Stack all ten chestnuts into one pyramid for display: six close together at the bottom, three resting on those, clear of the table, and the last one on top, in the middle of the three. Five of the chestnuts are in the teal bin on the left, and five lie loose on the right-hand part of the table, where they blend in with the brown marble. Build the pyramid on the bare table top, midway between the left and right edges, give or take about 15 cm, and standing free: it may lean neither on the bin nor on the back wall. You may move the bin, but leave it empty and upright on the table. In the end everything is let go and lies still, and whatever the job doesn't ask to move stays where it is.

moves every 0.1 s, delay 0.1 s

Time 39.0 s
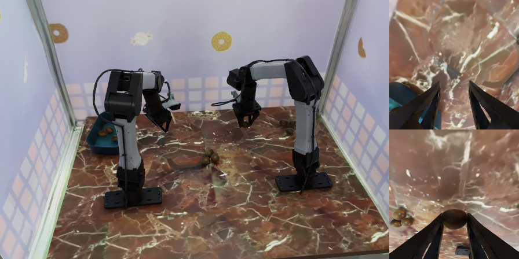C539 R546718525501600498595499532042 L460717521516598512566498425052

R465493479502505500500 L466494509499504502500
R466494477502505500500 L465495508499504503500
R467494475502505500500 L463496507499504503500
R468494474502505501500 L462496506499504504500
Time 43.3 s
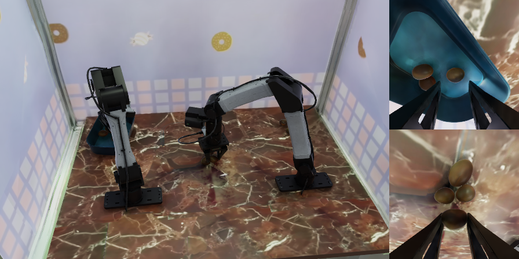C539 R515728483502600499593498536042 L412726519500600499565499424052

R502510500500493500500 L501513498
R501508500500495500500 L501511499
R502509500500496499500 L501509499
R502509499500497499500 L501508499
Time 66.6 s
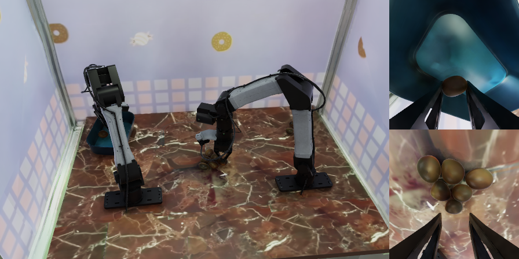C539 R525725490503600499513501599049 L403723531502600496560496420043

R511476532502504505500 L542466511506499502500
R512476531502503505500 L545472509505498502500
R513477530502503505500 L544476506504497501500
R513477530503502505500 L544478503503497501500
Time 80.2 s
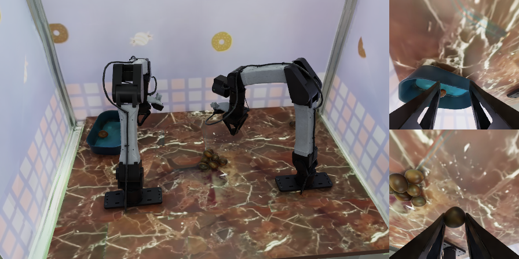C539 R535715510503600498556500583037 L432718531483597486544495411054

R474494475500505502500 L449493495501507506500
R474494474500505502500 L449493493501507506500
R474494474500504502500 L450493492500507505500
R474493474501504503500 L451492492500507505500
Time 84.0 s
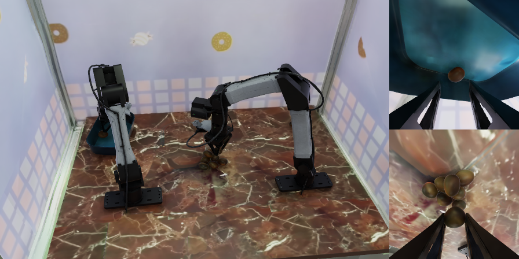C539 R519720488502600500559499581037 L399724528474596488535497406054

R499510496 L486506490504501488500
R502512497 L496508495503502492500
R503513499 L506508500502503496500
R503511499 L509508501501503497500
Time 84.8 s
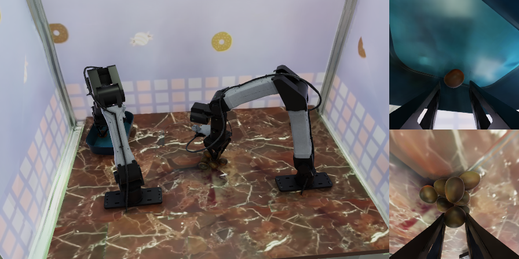C539 R518725487501600500559499581037 L396729526484598492536498407054

R503509499 L501510498
R501509499 L501511498
R502508499 L502512498
R503506499 L502509498
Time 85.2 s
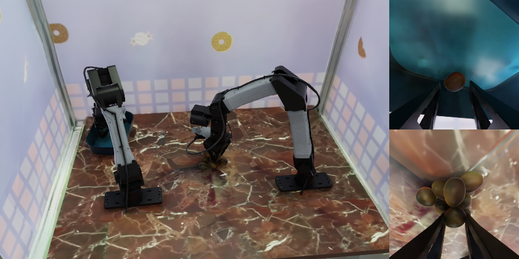C539 R519728487501600500559499581037 L396731527484598492536498407054

R502503499 L501506498
R502502499 L501504498
R502502499 L501504498
R502502499 L501504498
L501504498
L501504499
L501504499
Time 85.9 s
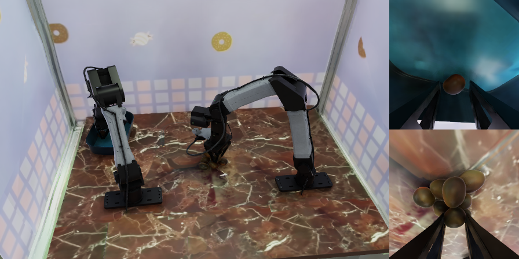C539 R519729487502600500559499581037 L396732526484598491536498407054

L501503499
L501503499
L501503499
L501503498
L501503498
L501502499
L501502499
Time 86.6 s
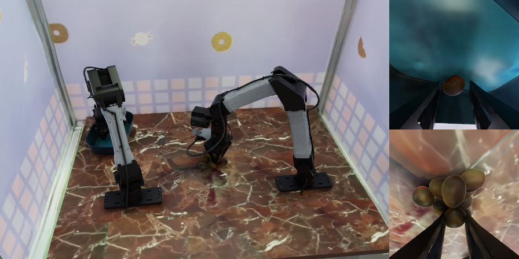C539 R519729487502600500559499581037 L397732526485598491536497407054

L501502500
L501502499
hold
L500502499
L501502499
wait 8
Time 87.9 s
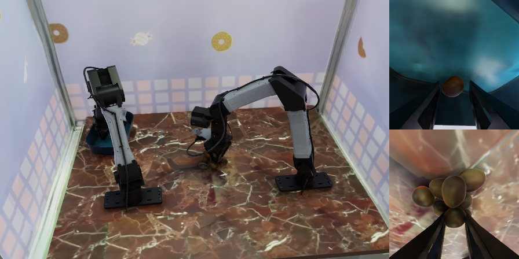C539 R519729487502600500559499581037 L397732526485598491534497406054

R500499500500500500514 L499500500500500500495
R500499500500500500511 L499500500500500500495
R500499500500500500505 L500500500500500500490
R499499500 L500500500500499500490
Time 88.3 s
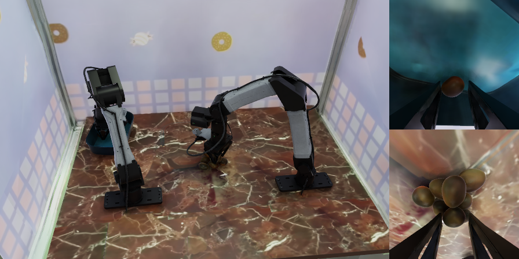C539 R519729487502600500559499581048 L397732526485598491534497406046

L499500500500499500490
L499500500500499500490
L499500500500499500490
L499500500500499500490
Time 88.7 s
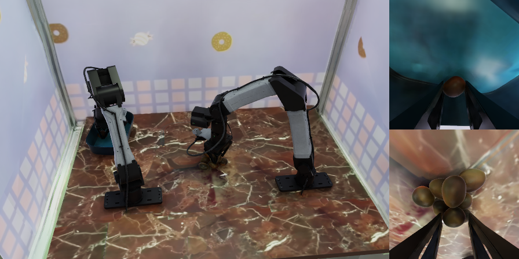C539 R519729487502600500559499581047 L397732526485598491534497406038

L499500500500499500495
L500500500500499500495
R496491502501500502500 L498491504502499501495
R492483503501500504500 L497482507504499502505
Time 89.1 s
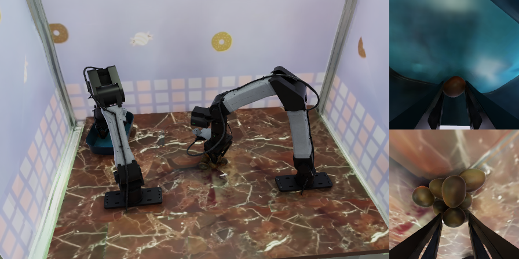C539 R519729487502600500559499581047 L397732526485598491534497406038

R492472503501500504500 L496471508504499502500
R492462504501500504500 L496461509505499502500
R495462515502501505500 L502453511506498502500
R497464527502501506500 L509450511507496502500
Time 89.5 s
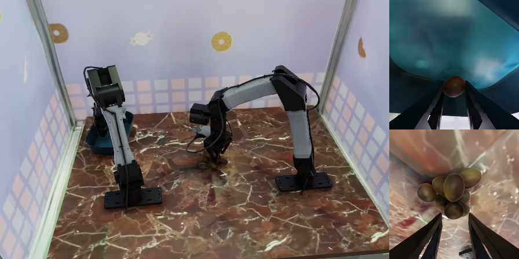C539 R519723487504600499559499581047 L397728526486598489534494406038

R503470536502500506506 L522453513508494502500
R507474541503499506506 L532460514509493502500
R510478540503497505500 L539467512508491501500
R512478539502497505500 L540471509508490501500
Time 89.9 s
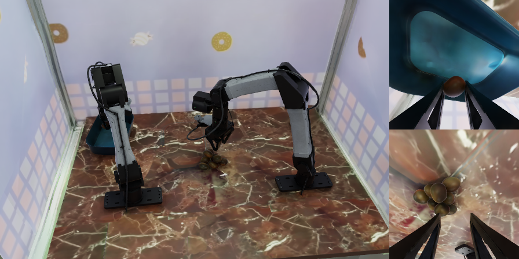C539 R522719498502600498563500578052 L407720528486599490536496407038

R513479539502496505500 L540473506508489501500
R515481539503496505500 L541474503507489500500
R517483537503496504500 L542477498506489499500
R519484536502496503500 L542481495505489499500
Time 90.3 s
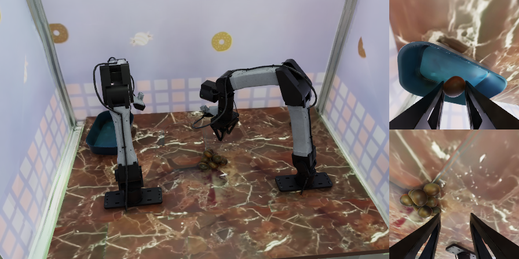C539 R527717510501600498564501577052 L420716531487599493542499409038

R520485536502496503500 L542483492504489499500
R522488535502496503500 L543484490504489499500
R524491533502496502500 L542485489504488499500
R526492531502496502500 L542485487504488498500
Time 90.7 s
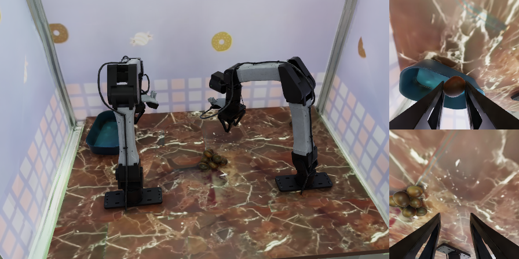C539 R535715521500600498565501576052 L435715529488599493547500412038

R527493530501495502500 L541486486504488498500
R528494530501496501500 L541486484504488498500
R530494529501496501500 L540487483504489498500
R531496527501496501500 L540487481504489498500
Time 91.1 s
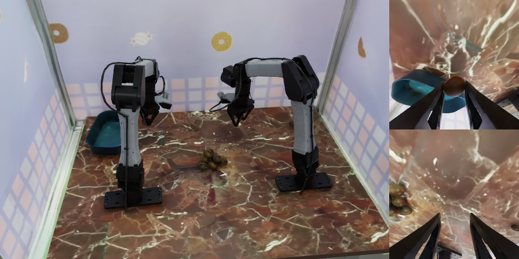C539 R545715530500600499565501576052 L449714525490599494552500415038

R533498525501495500500 L539487480504488498500
R533499524501495500500 L539488480504488498500
R534500522501496500500 L538488479504488498500
R536500521500496500500 L537489477503488498500
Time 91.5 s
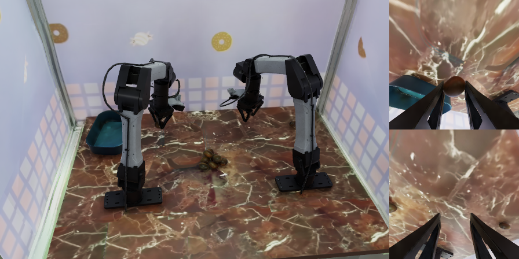C539 R556715537500600498566502576053 L463714519492599494558500418038

R538501519500496499500 L536490477503488498500
R538502518500496499500 L536490476504488497500
R539502517501496499500 L535491475504488497500
R540502515501496499500 L536490475504488497500
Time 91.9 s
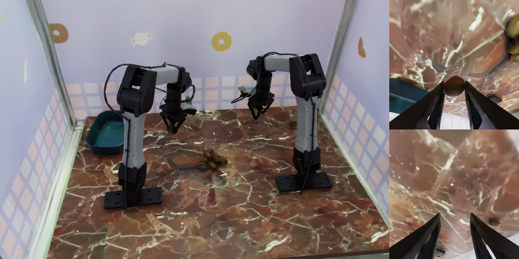C539 R568716543500600497566502575053 L476714510493599493562499422038

R541503514501496499500 L536491477504488497500
R542505513501496499500 L536492477504488497500
R542506511501496499500 L535493477504487497500
R542507509500495499500 L534493476504487496500
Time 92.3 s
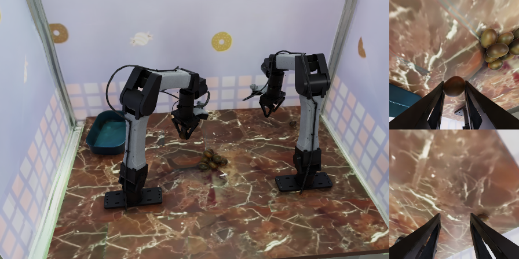C539 R581717547499600498567502574053 L489714502494600493567499426038

R542508506500495498500 L533493475504487496500
R542509504499496498500 L532493474504488496500
R540509502499496499500 L529494474504488497500
R537510501499496499500 L524494477504489497500
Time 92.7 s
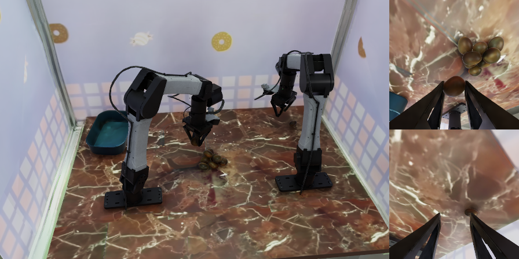C539 R593719550499600498567502574053 L500715493495600495572500430038

R531509500500496499500 L519494482504489497500
R525510499499496499500 L514496486504490497500
R521510497499496499500 L511496489504491497500
R518510498499497499500 L509496491503492497500
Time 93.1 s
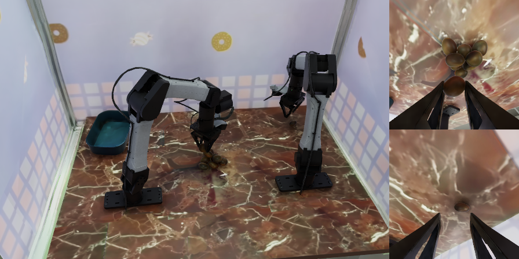C539 R601721551499600499567502575053 L506717487496600496576500435038

R515508497499497499500 L507495493503493497500
R512509497499497499500 L506496495503495497500
R511510497498498499500 L505497496503496498500
R509510497 L504496498503497498500
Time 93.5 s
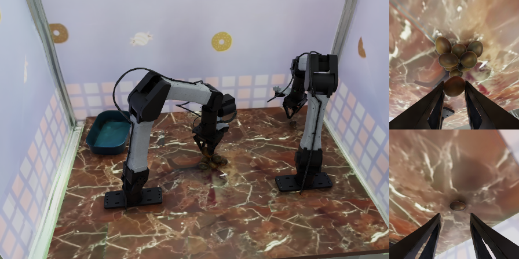C539 R604722551499600499566502575053 L508718485498600497579500438038

R508511497 L502498499503497498500
R507511498 L500500501502498499500
R506510497 L499500501
R506508496 L500498501
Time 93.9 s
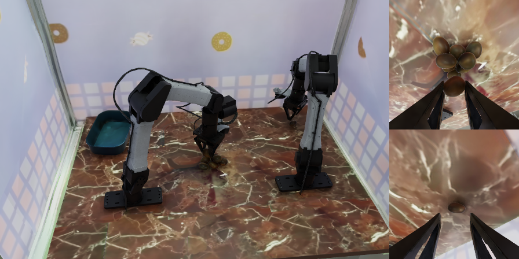C539 R604725551499600498566502575053 L509719485498600497579500439038

R506505496 L500497501
R506504496 L500497501
R506504497 L500497501
R506504497 L500497501
R506504497 L500497501
R506504497 L500497501
R506504497 L500497501
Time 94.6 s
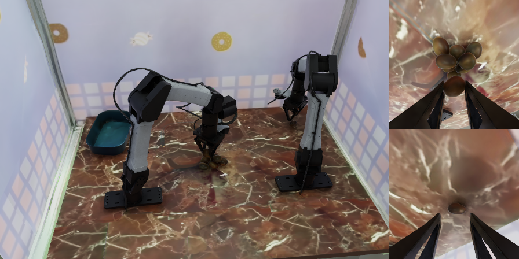C539 R604725551499600498566503575053 L509720485498600497579500439038

R505503497 L500497501
R504502498 L500497501
R502501499 L500497500
L500497500
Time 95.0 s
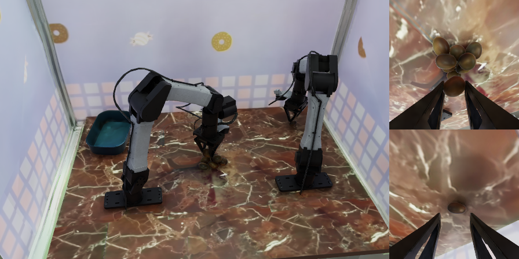C539 R605726551499600497565503576053 L509720485498600497580500440038

L500497501
L500497501
L500497501
R503504499 L500501501
R504508500 L500505501
R504510499 L500509500
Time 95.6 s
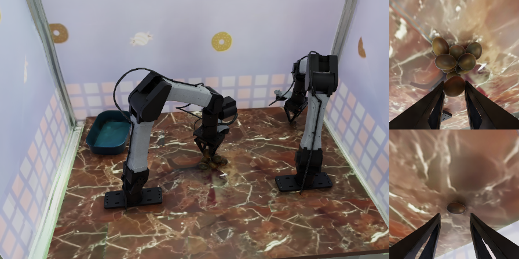C539 R606727551499600498565503576053 L509721485499600498580499440038

R502510499 L499510500
R500509499 L499511500
R500508499 L499511500
R500507499 L498510500
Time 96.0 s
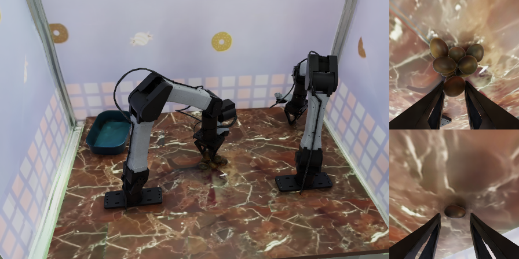C539 R606730551499600497565503576053 L509724485500600499580499440038

R500506499 L498511500
R500506500 L498512500
R500507500 L498513500
R500504500 L497511499
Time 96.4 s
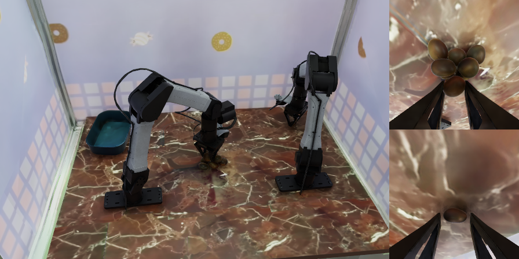C539 R606733551499600498565503576053 L509726485501600499580499440038

R500502499 L498508499
L498506500
L499505500
L499505500
L499505500
L499505500
L499505500
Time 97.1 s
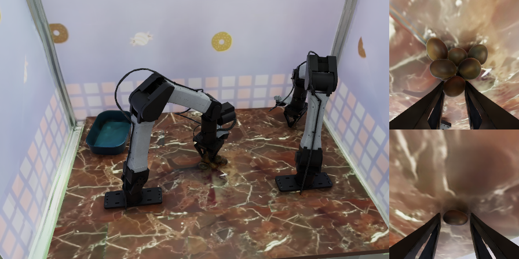C539 R606733550499600497565503576053 L509727485500600499580499440038

L499504500
hold
hold
hold
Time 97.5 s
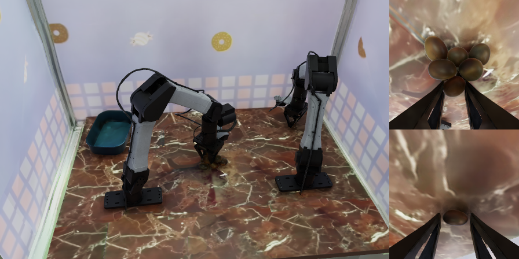C539 R606733550499600497565503576053 L509728484499600498580499440038

R500500500501500500495 L500500501501500500514
R500499500501500500495 L500500501501500500511
R500499500500500500490 L499500501501500500506
R500497501501500500490
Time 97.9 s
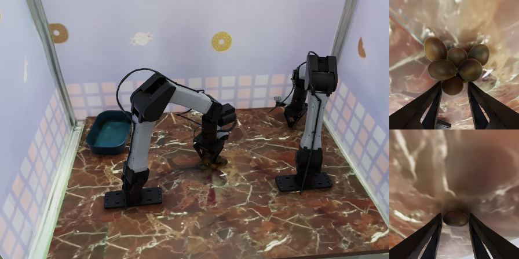C539 R606734550499600497565503576045 L509728485500600498580499440049

R500497501501500500490 L498500501
R500497501501500500490
R500497501501500500495
R500497501501500500495
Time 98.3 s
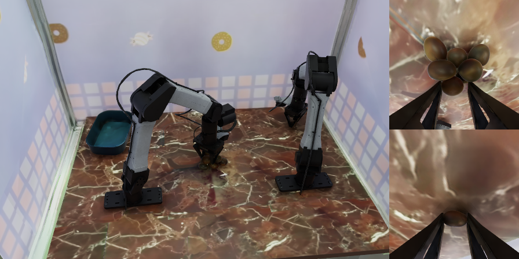C539 R606734550499600497565503576041 L509728485500600498580499440049

R500489505503500499495 L502491503501500498500
R501480509505500499505 L505482505502500497500
R500470509505500499500 L506472505502500496500
R499459510505500499500 L507461506503500496500
R486456512506499499500 L501455513504496495524
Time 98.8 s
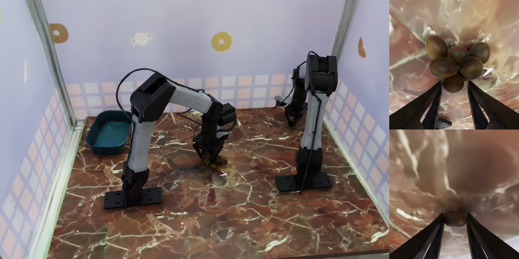C539 R606731549499600496565504576041 L508725484498600498580500440049

R474458514507498499500 L493454519504492494524
R463465510506498499500 L483460525503490495536
R456470508505499500500 L476465529503488496525
R456472505505500500500 L473469529502488496511
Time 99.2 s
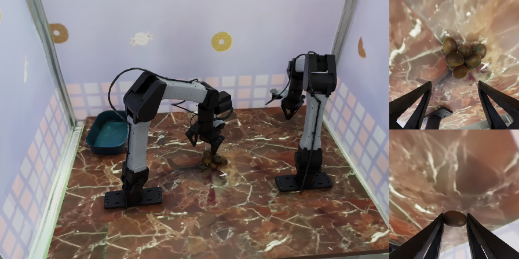C539 R598723550501600497561502579041 L503715489500600499585500448097

R457473504505501500500 L471470527503489496500
R456473502505501501500 L469471526503490496500
R456473501505502501500 L468473524503491496500
R456474498505502501500 L466475523502491497500
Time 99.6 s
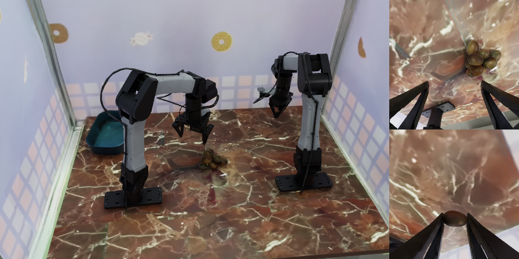C539 R584719549501600497558502581041 L492710496500600498592500461097

R456475496505502501500 L465476521502492497500
R455477493505502501500 L464476519503492497500
R456478491505502501500 L463476518503492497500
R457478489504502501500 L462477516503492497500
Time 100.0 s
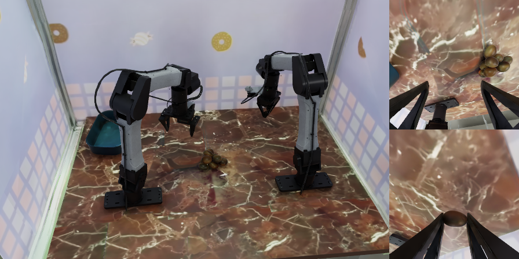C539 R570717545502600497556501583041 L478706502499600497596500473097

R458478488504502501500 L462479515503492497500
R458479486504502502500 L461479513503492498500
R458479485504502502500 L460479513503492498500
R459479482504502502500 L459480513504492498500
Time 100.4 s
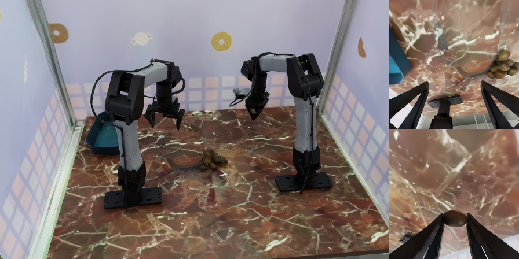C539 R558715538503600496553502585041 L465703505500600496599500486097

R458480481504502503500 L459481512504493499500
R460480479504502503500 L458482511504493499500
R461481477504502503500 L458482511504493499500
R461481475503502503500 L457484510504492499500
